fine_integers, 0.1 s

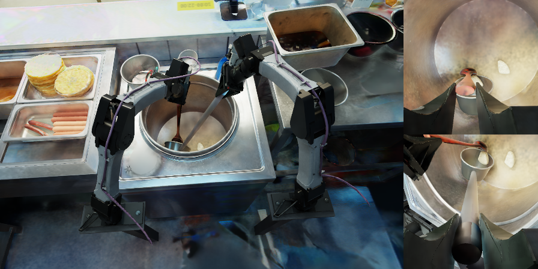R 406 -77 413, 21 57 -79, 6 -82 -57, 25. L 459 91 314, 52 -14 -84, -34 -94 -6, 24. Camera -171 20 1152, 48 -2 -88, -6 -100 -2
40589,-7677,41288,-25099,64,-2955,2520,45852,9140,31430,29260,-5405,8665,2382

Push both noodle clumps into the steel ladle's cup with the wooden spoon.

40590,-7675,41290,-25099,59,-2957,0,44708,8566,31331,29208,-5443,7900,0
